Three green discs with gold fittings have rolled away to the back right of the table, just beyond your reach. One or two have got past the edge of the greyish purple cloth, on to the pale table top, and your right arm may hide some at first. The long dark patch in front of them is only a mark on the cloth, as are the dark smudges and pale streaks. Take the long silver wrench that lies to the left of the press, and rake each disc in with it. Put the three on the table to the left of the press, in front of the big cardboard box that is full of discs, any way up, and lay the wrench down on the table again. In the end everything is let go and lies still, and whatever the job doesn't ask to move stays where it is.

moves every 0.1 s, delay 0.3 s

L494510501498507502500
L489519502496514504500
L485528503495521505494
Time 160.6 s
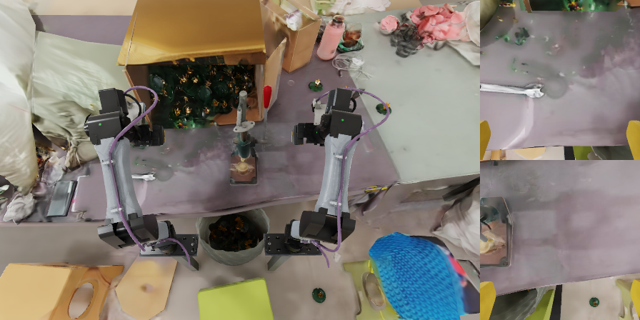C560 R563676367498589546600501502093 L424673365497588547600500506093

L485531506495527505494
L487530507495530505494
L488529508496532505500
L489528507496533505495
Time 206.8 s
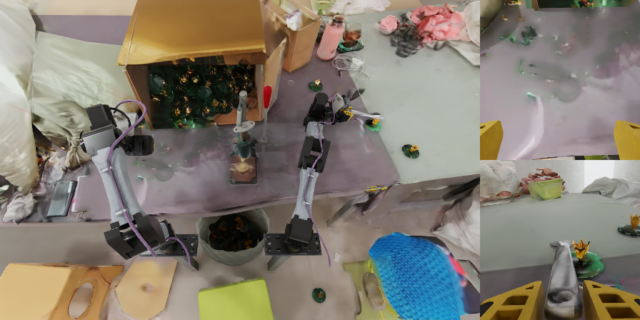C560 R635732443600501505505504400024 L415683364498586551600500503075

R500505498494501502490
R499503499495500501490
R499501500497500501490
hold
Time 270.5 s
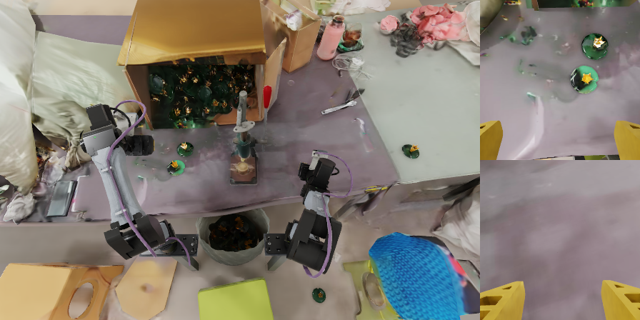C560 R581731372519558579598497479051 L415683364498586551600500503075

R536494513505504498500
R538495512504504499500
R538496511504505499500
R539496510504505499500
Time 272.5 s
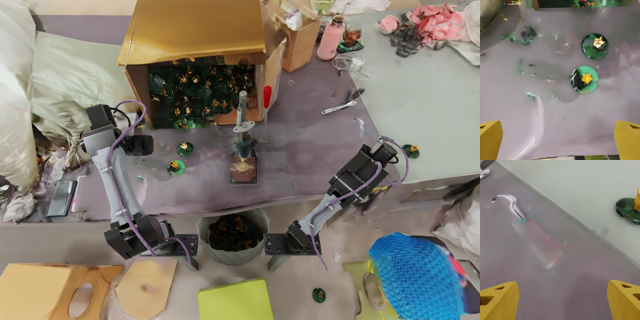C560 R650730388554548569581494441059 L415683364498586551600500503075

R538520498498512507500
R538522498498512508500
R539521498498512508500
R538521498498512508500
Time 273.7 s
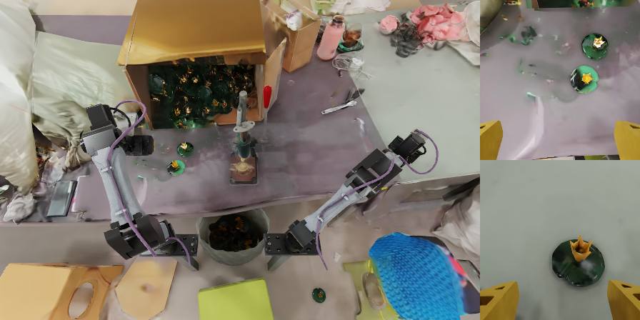C560 R686732395570545556564496424059 L415683364498586551600500503075

R507522494498505507500
R507522494498505507500
R507522494498505507500
R506522494498505507500
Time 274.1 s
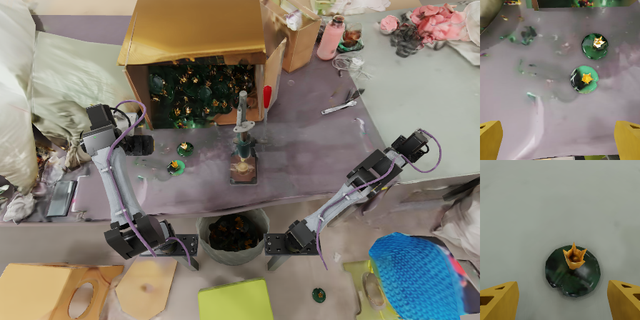C560 R689731396571545554563496422059 L415683364498586551600500503075

R502522493498505507500
R499522493498504507500
R498521493498503507500
R498521494498503507500
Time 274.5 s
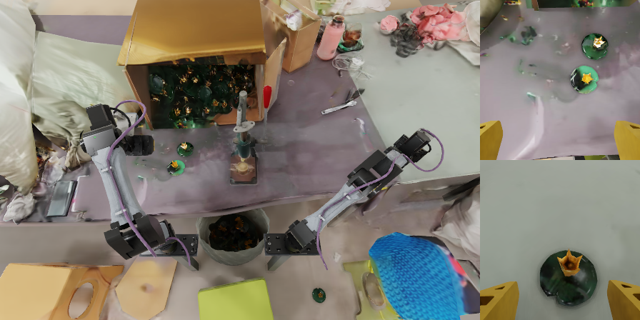C560 R692732396572545553561496421059 L415683364498586551600500503075

R498520494498503507500
R499518494499503506500
R499513495499502504500
R500505498
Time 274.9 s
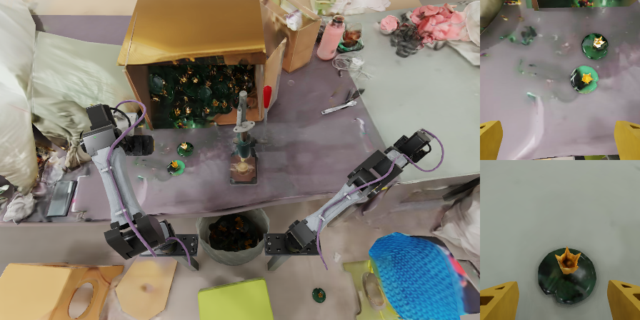C560 R692735395571548551560497420059 L415683364498586551600500503075

hold
hold
R500498501
R500498501
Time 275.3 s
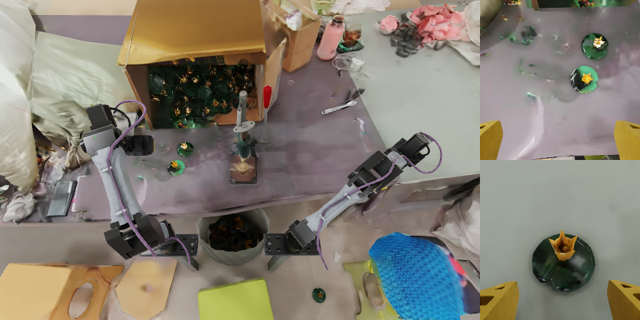C560 R691738394570551550559498419059 L415683364498586551600500503075

R500498501
R500498501
R500498501
R500498501
R500498501
R500498501
R506502505
R512507508
R518513511
R517521510
R513524507498500503500
R506520503497500504500
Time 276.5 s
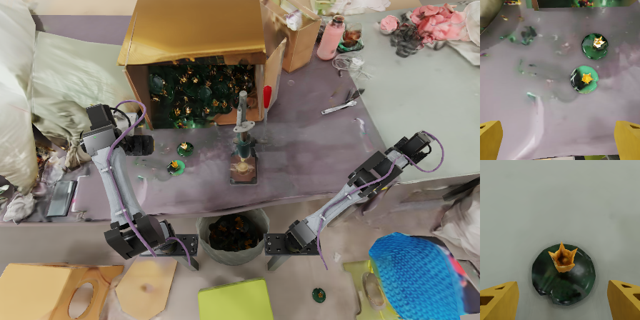C560 R696736397572547551558498419059 L415683364498586551600500503075

R504516502497500504495
R506512502498500503495
R507511503
R505515502498500503500
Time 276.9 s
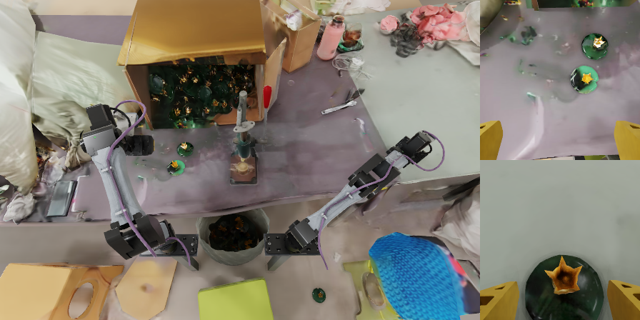C560 R700741400572548550558498419057 L415683364498586551600500503075

R502517500498500503500
R502517500498500503500
R503515501498500503500
R504513502498500502500
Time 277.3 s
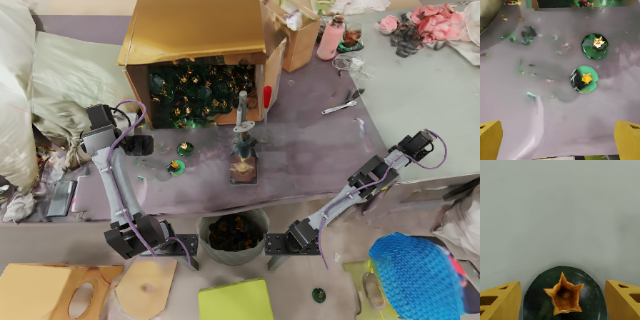C560 R702741401572547551558498419055 L415683364498586551600500503075

R502512500498500503500
R499512498498500503500
R498511497498500503500
R498510497498500503500
